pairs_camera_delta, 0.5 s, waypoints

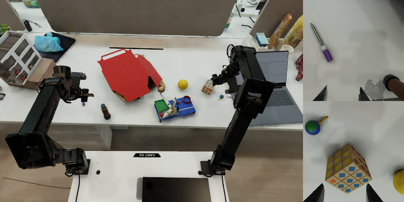R 355 -93 966, -20 43 88, -93 20 -30, 46. L -336 -19 870, 4 14 99, 100 8 -5, 35. Camera 869, 2 -53 -85

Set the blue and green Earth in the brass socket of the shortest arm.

R: position x=+60 y=+47 z=+39 rotation rx=-17.5 ry=+11.7 rz=+23.6 grip=-1 | L: position x=-34 y=+33 z=+82 rotation rx=+1.0 ry=-16.3 rz=-24.0 grip=-1
